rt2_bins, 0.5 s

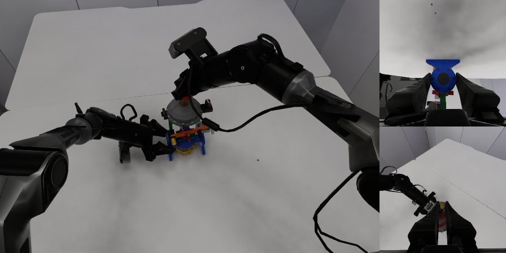R 465 15 260, 54 50 -68, 67 -74 -1, 9. L 447 62 43, 9 -77 -63, 99 12 0, 52. Camera 14 44 688, 60 -6 -80, -10 -99 0

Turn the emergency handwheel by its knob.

0 121 132 128 128 128 128 255 128 128 128 128 128 128 227
